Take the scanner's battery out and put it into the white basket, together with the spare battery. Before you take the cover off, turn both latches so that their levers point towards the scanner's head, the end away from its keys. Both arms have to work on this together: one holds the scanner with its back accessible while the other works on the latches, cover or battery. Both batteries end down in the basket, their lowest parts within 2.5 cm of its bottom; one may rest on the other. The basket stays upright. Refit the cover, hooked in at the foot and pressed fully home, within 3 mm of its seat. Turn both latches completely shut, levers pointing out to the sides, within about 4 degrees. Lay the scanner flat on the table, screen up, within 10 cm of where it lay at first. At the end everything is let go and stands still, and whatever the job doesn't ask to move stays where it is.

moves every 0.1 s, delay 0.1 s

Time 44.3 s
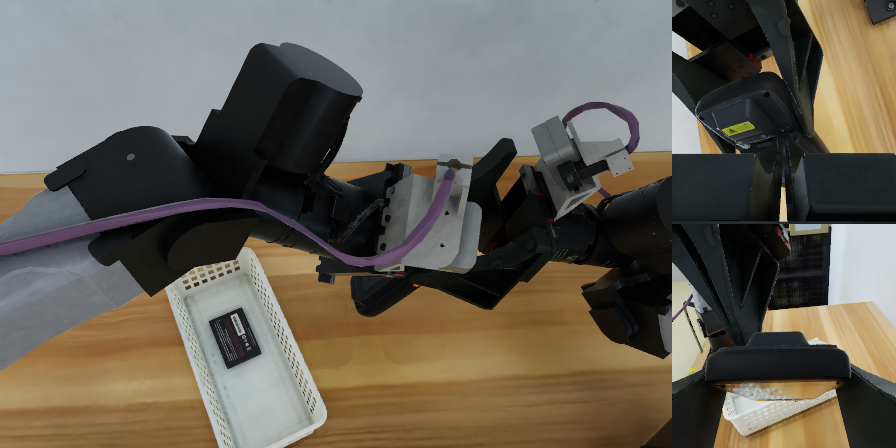C557 R520609314402478499498508600075 L523605310586551505486533407000

R498498498 L504499502474488498500
R498497498 L504499502475488497500
R498498498 L504499502475488497500
R498498497 L504500502475488497500
R497498497 L504500503474488498500
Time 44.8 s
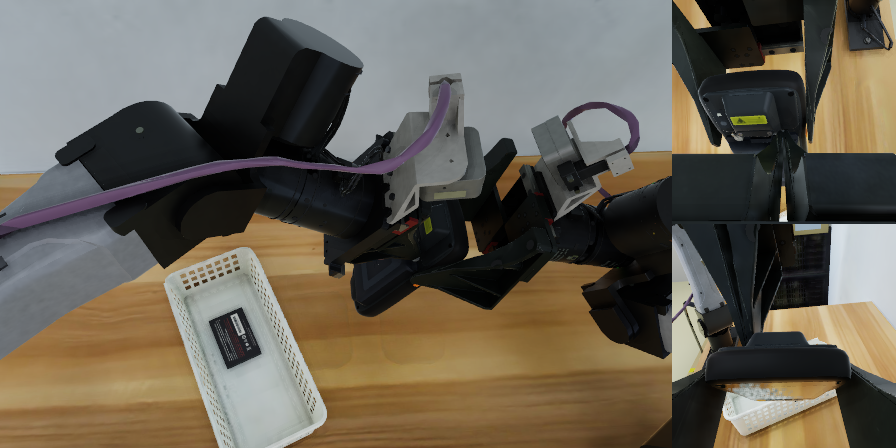C557 R520609314402478499498508600075 L523605312586551505504503400000

R498497498 L504500502481492498500
R498497497 L504500502488495499500
R497497497 L503501502494498499500
R497497497 L503501502497500499500
R497498498 L503501502
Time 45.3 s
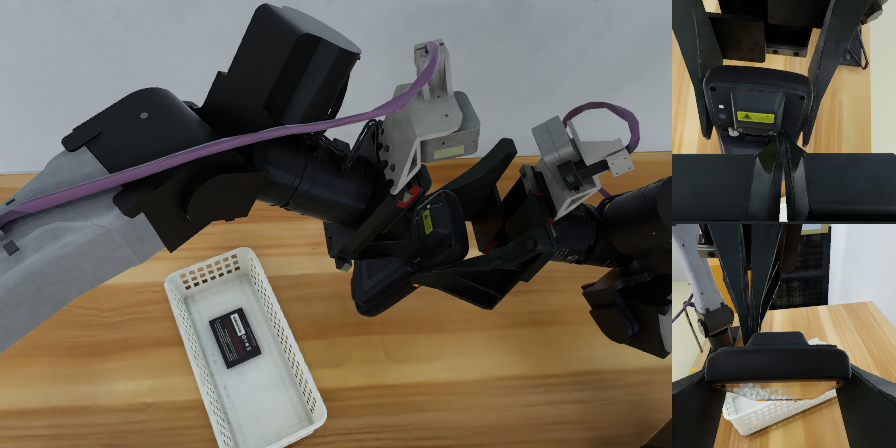C557 R520609314402478499498508600075 L523604312586551505514485402000

R497497498 L503501502
R498498498 L503501502
R498498498 L503501502
R498498498 L503501502
R498498498 L503501502
R498498498 L503501502
R498498498 L503501502
R498498498 L503501502
R498498498 L500499502
R498498498 L496497502
R498498498 L490493501
R498498499 L484489502
L484488502
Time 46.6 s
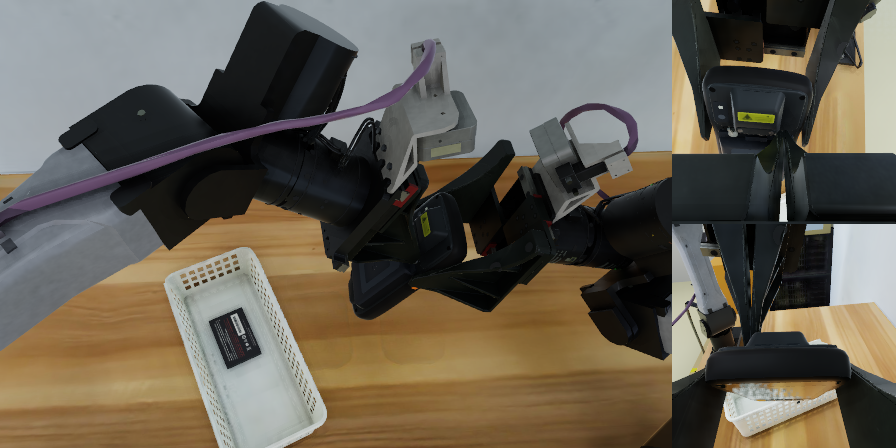C557 R519608313403477498497507600075 L522604311586551502513482402000

R501500503 L485486504503500499500
R501501503 L485493505507502498533
R501501503 L484500508509504497533
R501501503 L485503506508503498522
R501501502 L485506504508504498532
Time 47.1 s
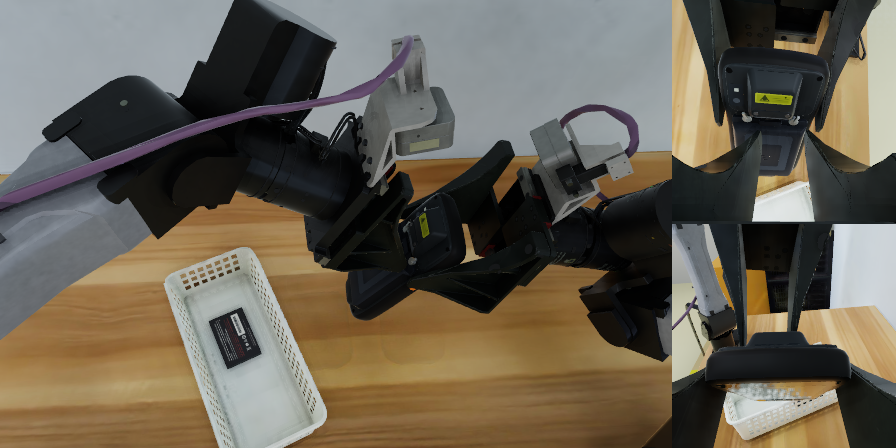C557 R519608313403477498496507600075 L518605313586552502512484402032

L487506503508504498532
L486505503508504498518
L487504502507503499500
L488500501506502498500
L492499501505502498508
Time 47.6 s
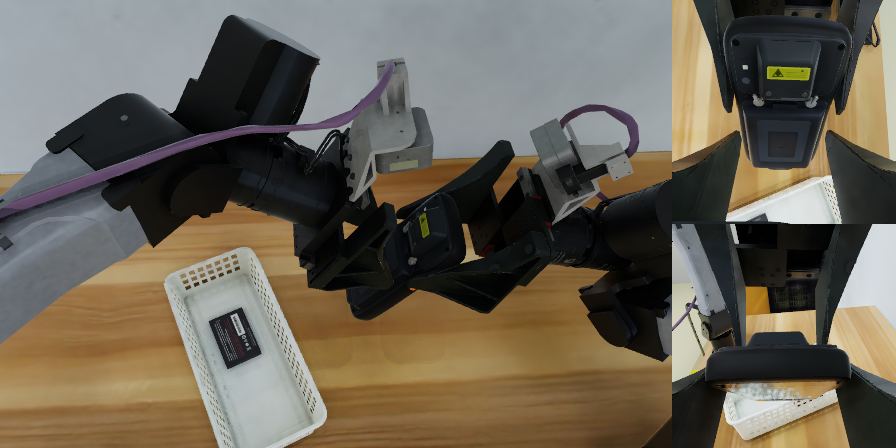C557 R519608313403477498496507600075 L516610315586552502508489401064

L495499500504501498508
L498500500504501499505
L499502499503501499500
L497501500
L495502499
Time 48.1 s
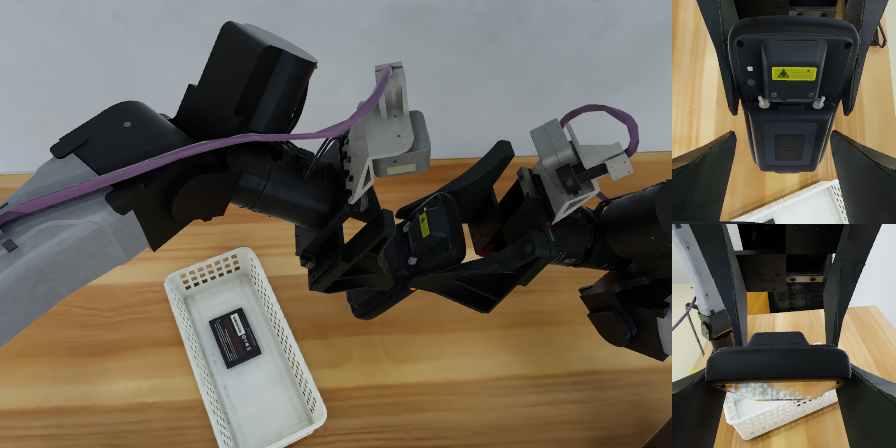C557 R519608313403477498497507600075 L516611316587550502507492401071

L495501498
L495500499
L495499499
L495499499
L496498499
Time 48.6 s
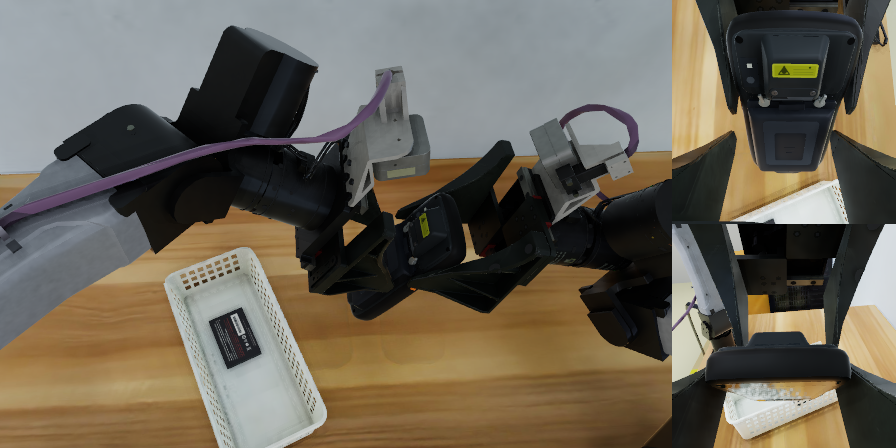C557 R519608313403477498496507600075 L516612316586550502507492401071

L496497499
L497497499
L499498500
hold
hold
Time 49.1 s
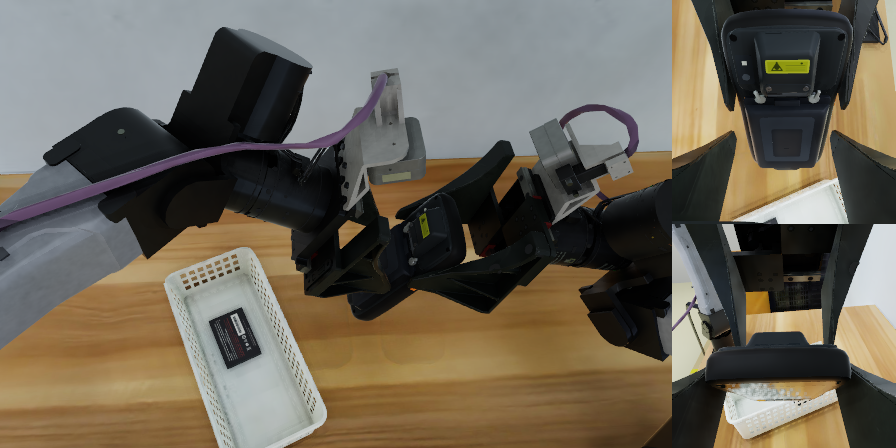C557 R519608313403477498496507600075 L516611315587550503506494400071

hold
L501502499500500501500
L503504497500500502500
L504505499
L505506500
L504506501
L503506502
L502505503
L502505503
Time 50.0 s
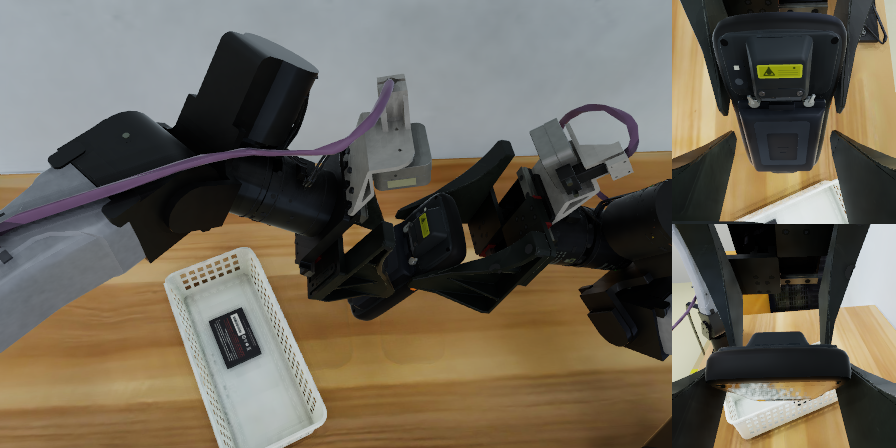C557 R519608313403477498496507600075 L516611314587550502506495400071

L502505503
L502505502
L501505502
L501504501
L501502501
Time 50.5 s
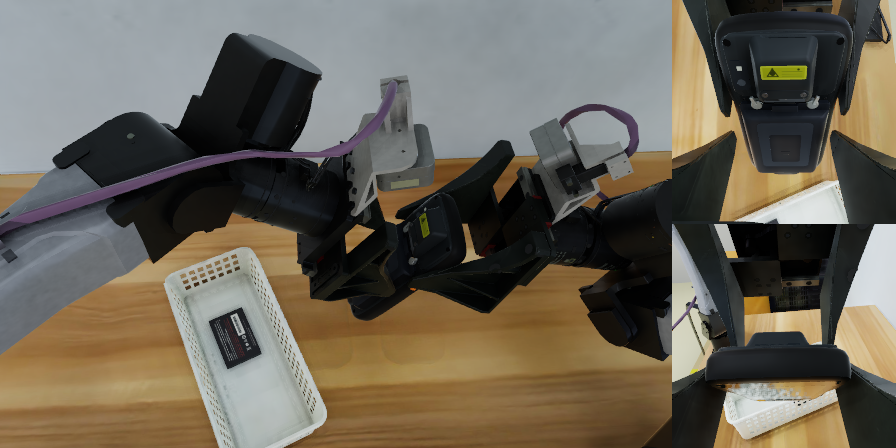C557 R519608313403477498496507600075 L517612315586551503507495400071

hold
hold
hold
hold
L500499499500500500460
L500499499500500500460
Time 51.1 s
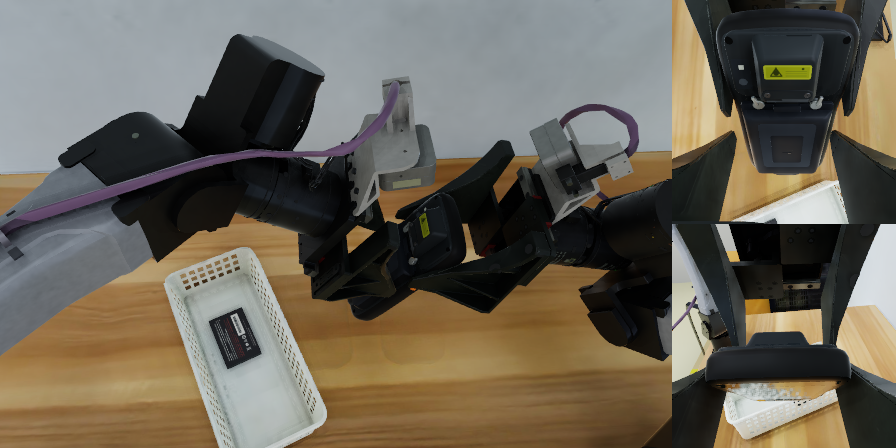C557 R519608313403477498497507600075 L517613315586551503507494400065

L500499501500500500460
L499499501500500500460
L499499501500500500460
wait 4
L500499500500500498490
L499498500500500497490
L497497499500500494490
L494496499500500491490
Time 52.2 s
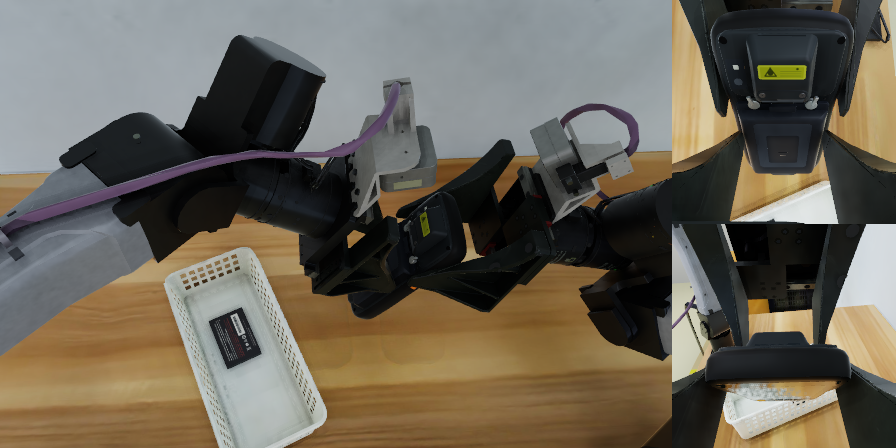C557 R519608314403477499497507600075 L517613315586551503507494400059

L493494498500500491490
L492492497500500493490
L485486497500500494490
L477481497500499495490
L479482497501499496490
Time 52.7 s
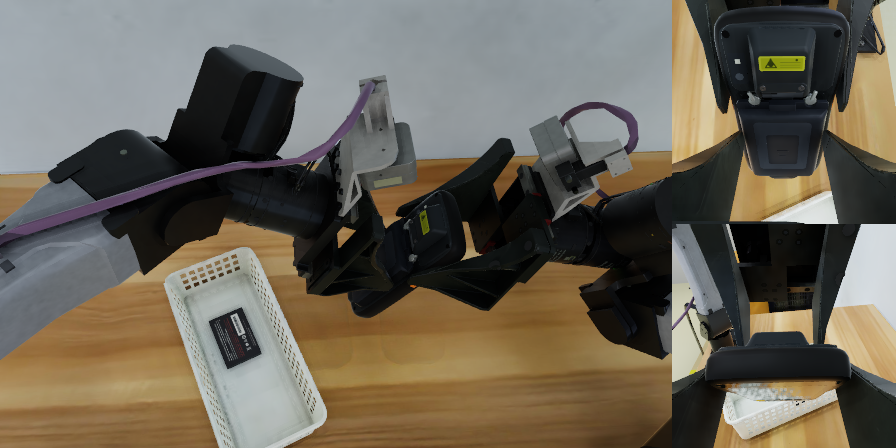C557 R519608314403477499497507600075 L516612315590543502505493400059

R502503499 L483486499502498497490
R502503500 L493490498502500497490
R502503501 L497494497
R501503501 L497495497
R501503500 L497495497
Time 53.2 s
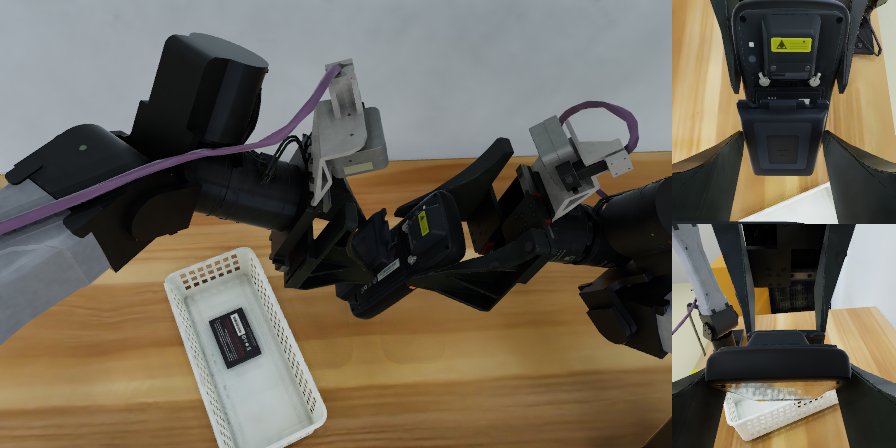C557 R519607313403477498496507600075 L512609315591542504508492401059

R501503500 L498495497
R501503500 L499497497
R501503500 L499499498
R501502499
L500502500
